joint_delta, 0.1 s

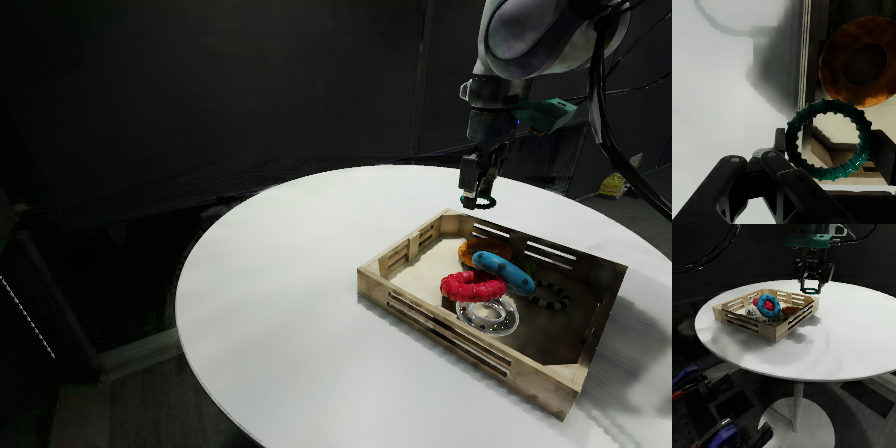R joints 20 24 -16 -104 8 126 -16, 641 57 96, -1 2 -100, -27 96 2, 64. Camera 287 553 369, 77 -41 -49, -49 -87 -4

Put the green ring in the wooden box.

R536480500486478499563460
